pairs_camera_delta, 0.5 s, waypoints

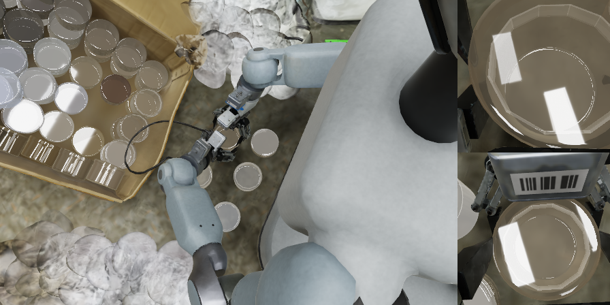R -11 -52 1054, -32 57 76, -77 -62 15, 93. L -6 -46 1107, 45 -37 81, 77 62 -15, 91. Camera 1085, 0 -23 -97

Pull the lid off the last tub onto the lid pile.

R: position x=+25 y=-23 z=-25 rotation rx=+0.0 ry=+0.0 rz=+0.2 grip=-11 | L: position x=-1 y=+0 z=+0 rotation rx=-0.1 ry=+0.0 rz=+0.0 grip=+10
